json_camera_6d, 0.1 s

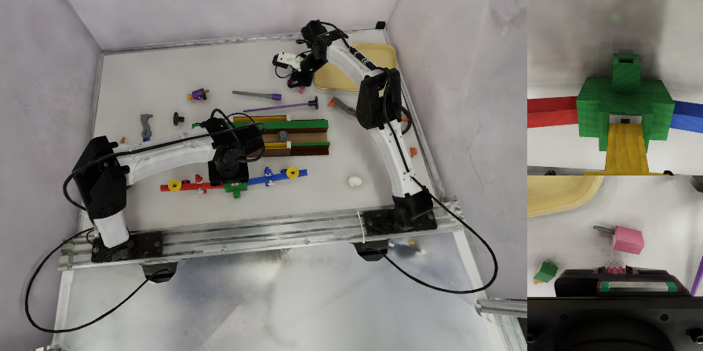R 102 -335 1050, -45 21 87, -25 90 -35, 25. L -92 15 849, -1 39 92, 99 -13 6, 59. Camera 885, -2 -36 -93
{"right": {"position": [0.102, -0.335, 1.050], "rotation": [0.856, 0.379, 0.352, -0.253, 0.900, -0.354], "gripper": 0.025}, "left": {"position": [-0.092, 0.015, 0.849], "rotation": [-0.142, -0.913, 0.383, 0.990, -0.127, 0.064], "gripper": 0.059}}

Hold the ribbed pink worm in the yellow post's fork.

{"right": {"position": [0.063, -0.356, 0.984], "rotation": [0.812, 0.255, 0.525, -0.161, 0.963, -0.218], "gripper": 0.019}, "left": {"position": [-0.086, 0.009, 0.841], "rotation": [-0.135, -0.917, 0.375, 0.991, -0.128, 0.043], "gripper": 0.059}}
